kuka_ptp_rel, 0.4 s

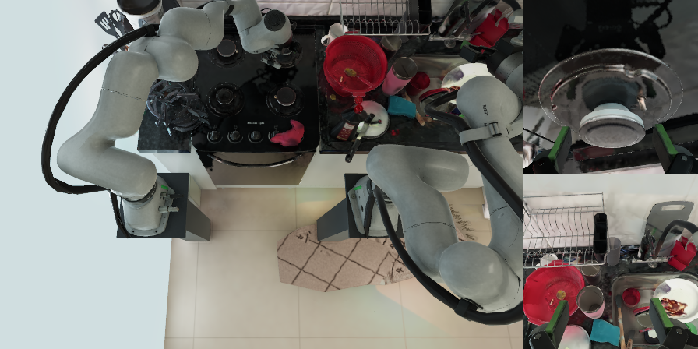R joints -7 -70 -42 -173 -11 158 -32, 352 -612 439, 84 0 -55, 0 -100 -1, 90. L joints -18 68 -29 -72 62 151 132, 646 -102 27, 39 -18 -90, 42 91 0, 91. Camera -249 9 1227, 27 -1 -96, 0 -100 1

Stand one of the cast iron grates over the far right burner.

L: PTP_REL {A1 1.06, A2 -3.80, A3 -0.46, A4 -3.84, A5 -0.70, A6 -0.25, A7 -0.39}
